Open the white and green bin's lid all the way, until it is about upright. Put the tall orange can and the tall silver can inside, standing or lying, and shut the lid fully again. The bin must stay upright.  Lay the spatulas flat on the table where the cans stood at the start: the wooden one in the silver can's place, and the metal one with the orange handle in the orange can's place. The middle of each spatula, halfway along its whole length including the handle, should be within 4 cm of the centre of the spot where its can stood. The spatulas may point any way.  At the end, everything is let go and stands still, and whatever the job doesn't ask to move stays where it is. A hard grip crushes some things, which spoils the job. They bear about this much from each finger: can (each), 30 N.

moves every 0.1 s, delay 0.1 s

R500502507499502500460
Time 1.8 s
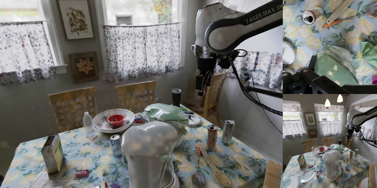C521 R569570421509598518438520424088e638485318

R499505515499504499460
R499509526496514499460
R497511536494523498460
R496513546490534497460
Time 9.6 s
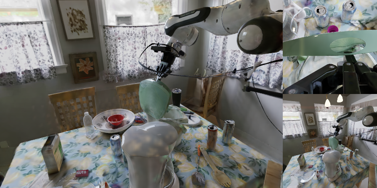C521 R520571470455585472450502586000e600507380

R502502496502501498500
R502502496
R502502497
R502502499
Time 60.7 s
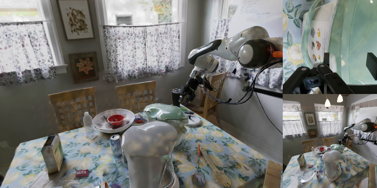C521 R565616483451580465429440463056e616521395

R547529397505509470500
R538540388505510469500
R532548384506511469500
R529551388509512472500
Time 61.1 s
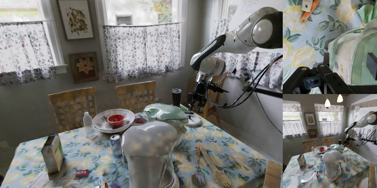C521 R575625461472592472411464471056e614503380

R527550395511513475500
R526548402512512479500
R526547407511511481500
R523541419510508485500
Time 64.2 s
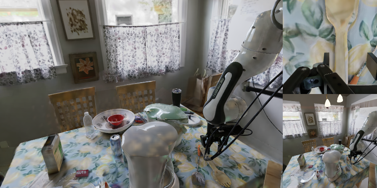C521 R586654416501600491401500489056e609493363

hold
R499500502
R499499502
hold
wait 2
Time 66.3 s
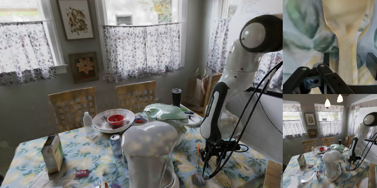C521 R586675415502599489400501491056e602508381

R501499503
R501499501
hold
hold
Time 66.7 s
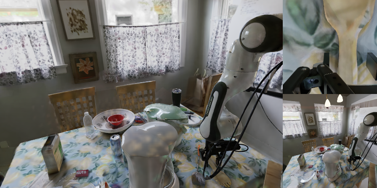C521 R586675416501600490401500490056e602508381

R501500498
R501500498
hold
hold
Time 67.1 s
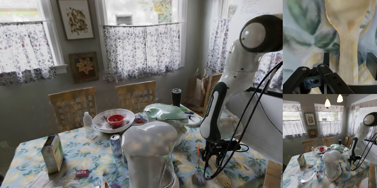C521 R586675416501600491401500489056e602508381

hold
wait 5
R500499501500500500460
R500499501500500500460
R500499501500500500460
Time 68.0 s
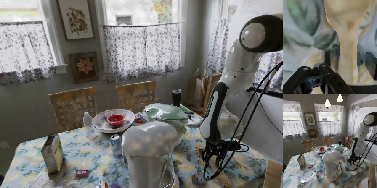C521 R586675416501600491401500489043e602508381

R500500501500500500460
R500501500499500500468
R500501500499500500474
R501494500499500500474
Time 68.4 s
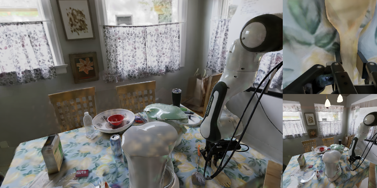C521 R586675416501600491401500489026e602507380

R502488501499500500474
R509473509
R516459517
R531452532
R541449544500499501490
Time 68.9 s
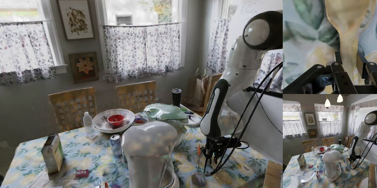C521 R589669420501600491400500490026e605504378

R551457553
R558466558499499500490
R560482560
R559495562
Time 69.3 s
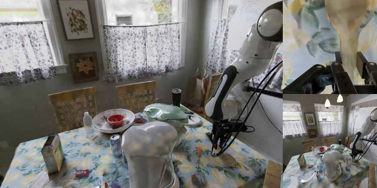C521 R604658436500600492400499491026e613500376

R557510562
R556523562497499498490
R550535555497499498490
R544541550497498499490
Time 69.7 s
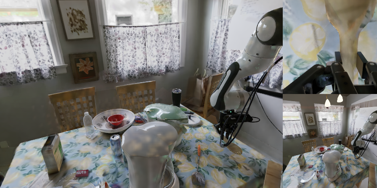C521 R619660452500600493400499491026e618506383

R532541539498498499490
R523539530
R514531521
R508525515
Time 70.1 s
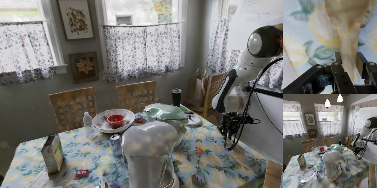C521 R628671460501600491400501490026e620515392

R504515512
R503508510
R502503508
R502501507
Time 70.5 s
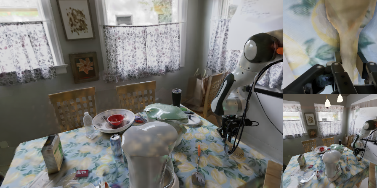C521 R628675462502600491401501490026e620519396

R502500506
R503500505
R503501502
hold
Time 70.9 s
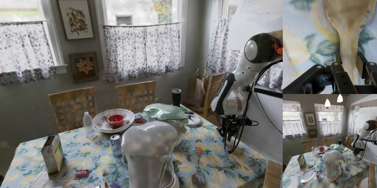C521 R629674464501600492400500490026e621520396

hold
hold
hold
hold
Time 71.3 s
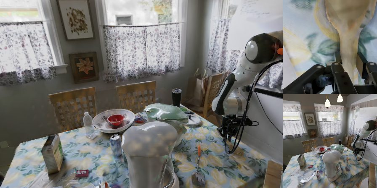C521 R629675464501600491401500489026e621520396

hold
hold
R500499500499501500530
R500499500499501500530
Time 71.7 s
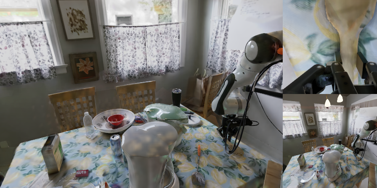C521 R629675463501600491401500489026e621520396

R499490499500501500530
R498482499500501499521
R485463493502505499511
R473445486502509498500
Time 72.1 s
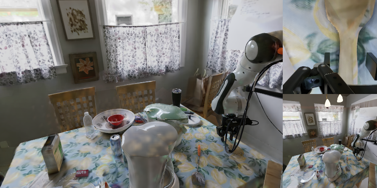C521 R628673464501600490401500490056e620517394

R453436474504514497500
R438433462506518496500
R427442452508520497500
R423452446509520499500
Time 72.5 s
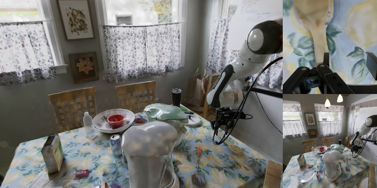C521 R612657460502600494400502504056e614508384

R423469445510519500500
R426482446509518500500
R437496453508516500500
R446504461508514500500
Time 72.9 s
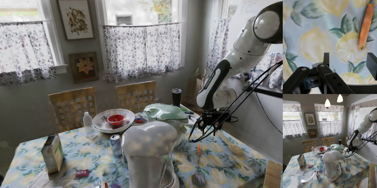C521 R586651446502600501402502521056e606500372

R464508473506511500500
R478509482505508500500
R492506492504505500500
R501504498504503500500
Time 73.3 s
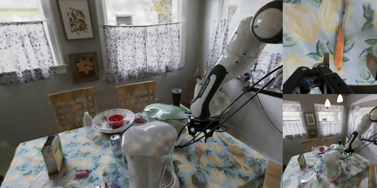C521 R574653438502600504404501528056e601499369

R505502500503502500500
R505501500503502500500
R503500499503502500500
R503500499503502500500
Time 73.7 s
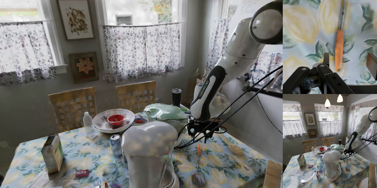C521 R575653439502600505404501530056e600499369

R502500498
R501500498
hold
hold
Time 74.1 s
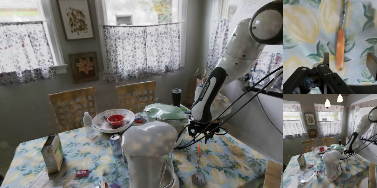C521 R576654438503600507405500531056e600499369

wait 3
R500506500
R501514501
R502532501
R503548502
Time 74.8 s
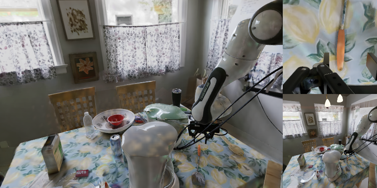C521 R576655439503600507405500531056e598501370

R502556502
R500557503
R497547506
R495537507
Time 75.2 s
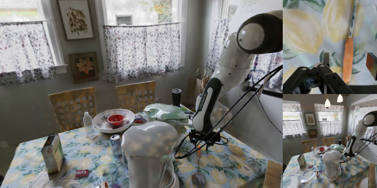C521 R578668437504600507405501531056e595507377

R495524508
R495515507
R495509506
R496506505
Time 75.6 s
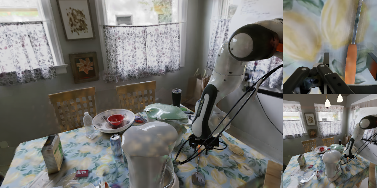C521 R578673438504600508405502531056e593512381

R496506504
R497506503
R499505502
R499503501
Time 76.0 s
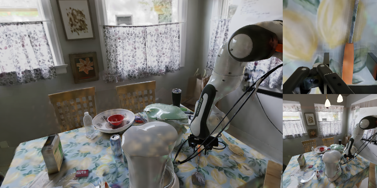C521 R577674439503600507405500531056e593513382

hold
hold
hold
hold
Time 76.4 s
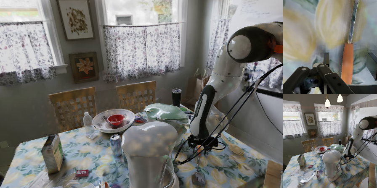C521 R576675439502600507405500531056e593514383

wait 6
R501499499499500500460
R501499499499500500460
R501499500499500500460
R501499500499500500460
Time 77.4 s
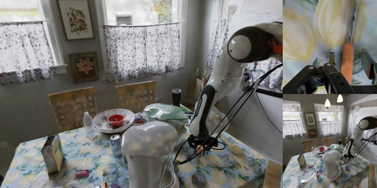C521 R576675439502600507405500531032e593513383

R501499500499500500468
R501499500500500500478
R501499501500500500486
R501499501500500500486
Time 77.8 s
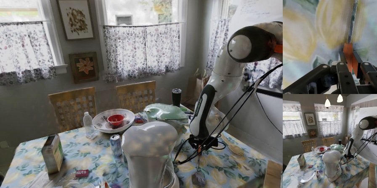C521 R577675439502600506405500531014e594513382

R501493501500500500486
R502487501
R507473506
R513461511
R526456521
R537456528
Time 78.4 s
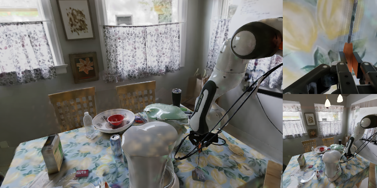C521 R578667443502600506405500531014e597509380

R546467533
R551478537499499499490
R550497541
R549513545499499499490
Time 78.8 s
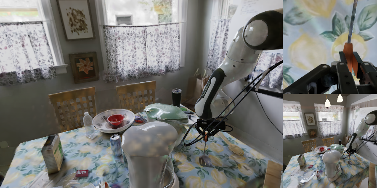C521 R593658453501600505405500532014e605505380

R540529541
R531542537501499499490
R518547527
R508546521
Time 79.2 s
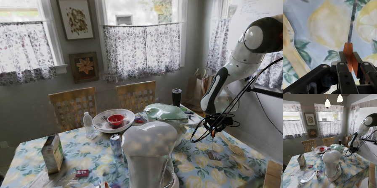C521 R606663462502600504405501531014e610510386

R501539517
R498532515
R497522513503500500490
R497514511503500500490
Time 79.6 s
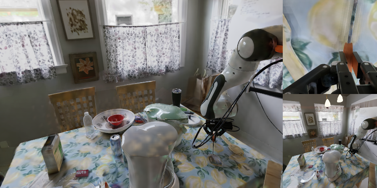C521 R607672464503600504405501531014e610516392

R498510509503500500490
R498507508503500500490
R498507507503500500490
R498507506
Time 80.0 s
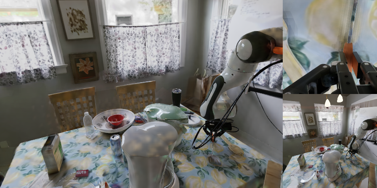C521 R607672465503600504405501531014e610518393

R498507505
R499506503
R499504502
hold
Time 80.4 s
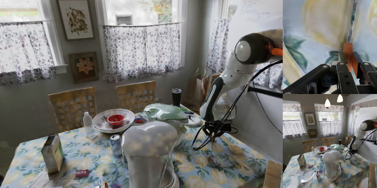C521 R606674466503600506405501531014e609519394

hold
hold
hold
hold
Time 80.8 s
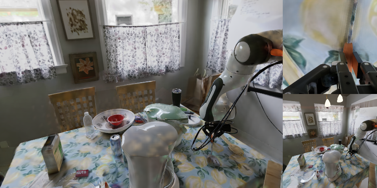C521 R606675467503600507405500531014e609520394

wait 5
R500499499500501500540
R500498499500501500540
R500489499500501500540
R500480499500500500531
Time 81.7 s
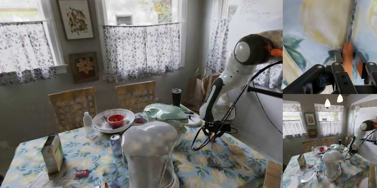C521 R606674467502600507405500531035e609519393

R500457498500500500521
R501437495499500500511
R502425492
R504421489
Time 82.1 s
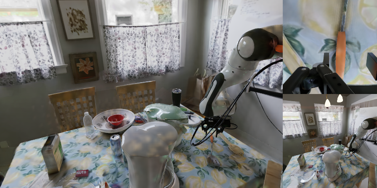C521 R605662470501600508405498531057e610512388

R505436487
R506453485498500498500
R507475485497500498500
R507490487497501497500
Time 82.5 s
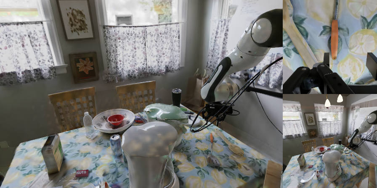C521 R604645469500600508405497531056e612503379

R507498489498501497500
R506501492498500497500
R506500493498500497500
R506499494
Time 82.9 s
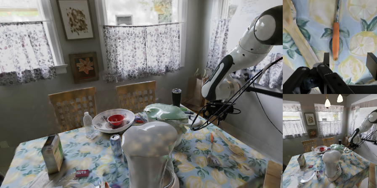C521 R605644468500600507405498531056e613501377

R505499495
R503499496
R501498498
R500498499
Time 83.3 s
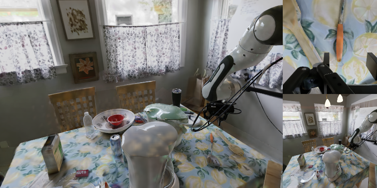C521 R606645467503600506405501531056e612501377

hold
hold
hold
hold
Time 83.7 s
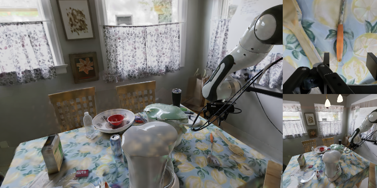C521 R606644467503600506405501531056e612501377

hold
hold
hold
hold
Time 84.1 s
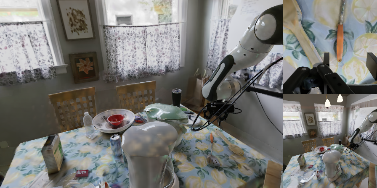C521 R606644467503600506405501531056e612501377

hold
hold
hold
hold
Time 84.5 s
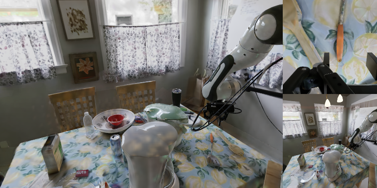C521 R606644467503600506405501531056e612501377

hold
hold
hold
hold
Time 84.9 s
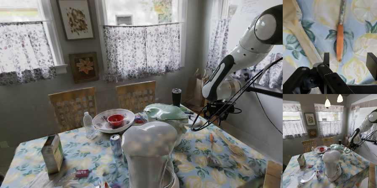C521 R606644467503600506405501531056e612501377

done
